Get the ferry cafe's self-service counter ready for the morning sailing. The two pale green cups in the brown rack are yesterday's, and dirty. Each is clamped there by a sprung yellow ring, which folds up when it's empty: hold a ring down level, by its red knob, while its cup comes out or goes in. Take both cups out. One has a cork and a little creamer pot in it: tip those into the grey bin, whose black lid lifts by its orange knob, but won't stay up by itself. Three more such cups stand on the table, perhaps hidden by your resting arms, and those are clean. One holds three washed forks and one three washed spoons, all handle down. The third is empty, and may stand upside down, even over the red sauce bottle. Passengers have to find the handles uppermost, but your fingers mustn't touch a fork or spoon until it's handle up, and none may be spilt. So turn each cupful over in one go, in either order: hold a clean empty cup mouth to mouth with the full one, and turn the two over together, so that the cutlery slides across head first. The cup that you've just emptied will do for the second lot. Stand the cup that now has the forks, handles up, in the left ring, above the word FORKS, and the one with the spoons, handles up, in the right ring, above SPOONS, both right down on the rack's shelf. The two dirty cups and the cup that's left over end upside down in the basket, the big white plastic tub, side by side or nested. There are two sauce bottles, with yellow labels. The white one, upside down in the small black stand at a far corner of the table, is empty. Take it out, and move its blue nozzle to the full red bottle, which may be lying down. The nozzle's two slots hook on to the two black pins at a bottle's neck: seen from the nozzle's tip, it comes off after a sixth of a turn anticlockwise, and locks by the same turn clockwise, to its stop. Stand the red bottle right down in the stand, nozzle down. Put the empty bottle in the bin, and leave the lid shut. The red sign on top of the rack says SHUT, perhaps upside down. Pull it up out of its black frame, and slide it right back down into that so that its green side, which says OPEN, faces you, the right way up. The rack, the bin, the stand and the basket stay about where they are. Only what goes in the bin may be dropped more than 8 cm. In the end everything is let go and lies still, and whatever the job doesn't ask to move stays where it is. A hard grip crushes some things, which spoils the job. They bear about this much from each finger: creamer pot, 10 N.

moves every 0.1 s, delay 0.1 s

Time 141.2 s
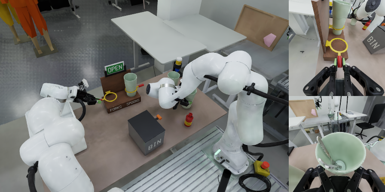C546 R581727471585548522525500403081e596614406 L427720458580555524544474414018e418643338

R500500500500500500460
R500500500500500500460
R500500500500500500460
R500500500500500500460
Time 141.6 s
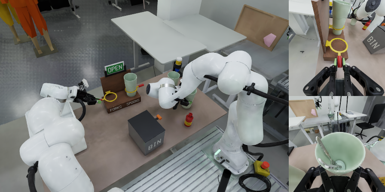C546 R581727471585548522525500403078e596614406 L427720458580555524544474414018e418643338

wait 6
R500493500
R500485500
R500474500
R501469500
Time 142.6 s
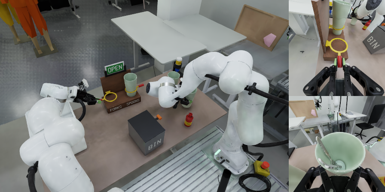C546 R581723471585549521524500403078e598613406 L427720458580555524544474414018e418643338

R501481500
R501494500
R501502501
hold
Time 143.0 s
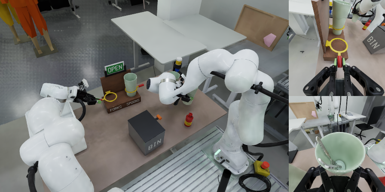C546 R581717471585549521524500403078e603611405 L427720458580555524544474414018e418643338

hold
hold
hold
hold
hold
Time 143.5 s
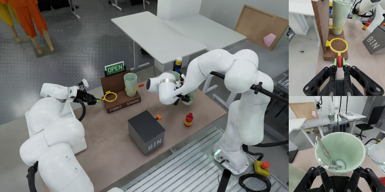C546 R581717472585548522525500403078e602612405 L427720458580555524544474414018e418643338

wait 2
R486499498500496500490
R472497497500493500490
R463496495500491500490
R466496497500492499490
R468496498500492499490
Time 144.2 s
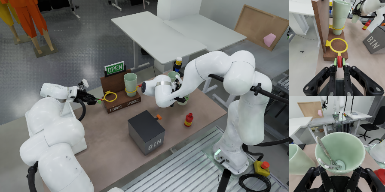C546 R570716470582549531535501406078e599613403 L427720458580555524544474414018e418643338

R467495497500491499490
R467495496500490499490
R468494496500490499490
R468494496500491499490
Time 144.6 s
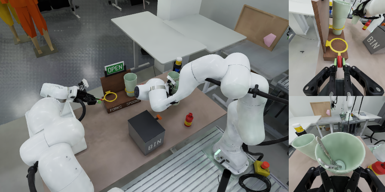C546 R555713468576549544550501413078e594615400 L427720458580555524544474414018e418643338

R467494496500490500490
R467494495500490499490
R468493495500489499490
R468492495500489499490
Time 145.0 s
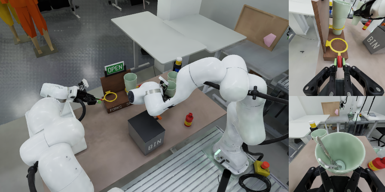C546 R541710466568548555563500422078e592616398 L427720458580555524544474414018e418643338

R468492495500489500490
R468491495500489500490
R468491496500489500490
R468492496500488499490
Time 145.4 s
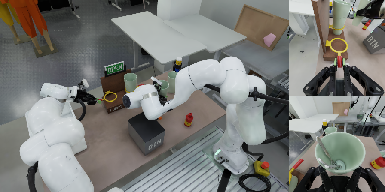C546 R527706464557549566575501434078e590616395 L427720458580555524544474414018e418643338

R468491496500488499490
R468490497500488500490
R468490497500487500490
R468490498500487499490
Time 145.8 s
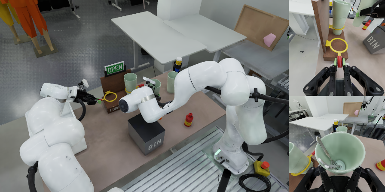C546 R515703462546548575585501447078e590617394 L427720458580555524544474414018e418643338

R468490498500487499490
R467489499499487500490
R467491500499486500490
R469491501500486500490
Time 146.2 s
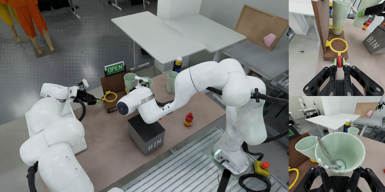C546 R499698461527549583595500468078e590617393 L427720458580555524544474414018e418643338

R469491501500486500490
R468491501500486499490
R467491502500486500490
R466492504500485500490
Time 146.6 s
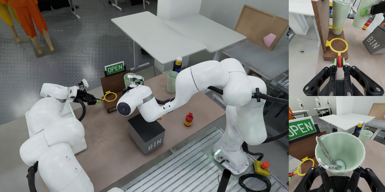C546 R487694461512549587599501486078e590616393 L427720458580555524544474414018e418643338

R466493505500485500490
R467494506500485500490
R467494505500484499490
R467496506500484500490
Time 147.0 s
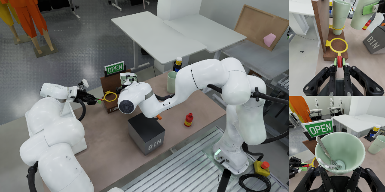C546 R471690463489548587599500513078e590617395 L427720458580555524544474414018e418643338

R466496507500484500490
R465498508500484500490
R464499508500484500490
R465502509500483500490
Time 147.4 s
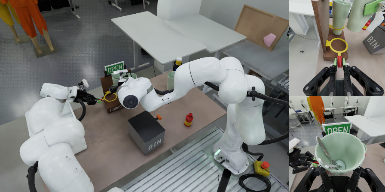C546 R457689465468548582593500536078e589618398 L427720458580555524544474414018e418643338

R466503509500483500490
R480503507500490500490
R482505505500492500490
R481507502500490500490
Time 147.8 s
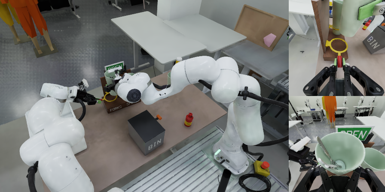C546 R448690468455549575586500551078e585620401 L427720458580555524544474414018e418643338

R478508506499489500490
R488506508500494500490
R491505502500495500490
R493509499500494500490
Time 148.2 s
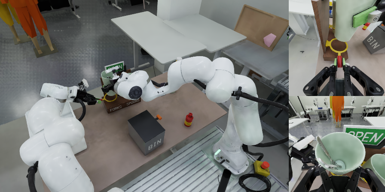C546 R442692469447549569579500561078e582623404 L427720458580555524544474414018e418643338

R494511503499494500490
R495508505500495501490
R494505501500496501490
R494506501500496501490
